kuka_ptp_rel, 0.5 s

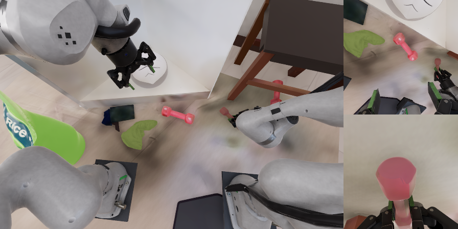R joints -49 45 30 -159 -3 206 111, 380 -304 21, 27 28 -92, -71 70 0, 27. L joints -26 -37 6 -151 -7 120 -61, 345 146 418, 4 -20 -98, 70 -69 17, 87. Camera 63 7 824, 36 6 -93, 9 -100 -3

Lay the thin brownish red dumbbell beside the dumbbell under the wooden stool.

R: PTP_REL {A1 -4.88, A2 -8.00, A3 5.14, A4 -3.89, A5 -0.53, A6 -4.04, A7 3.60}
R: GRIP(0.4)
L: GRIP(86.3)
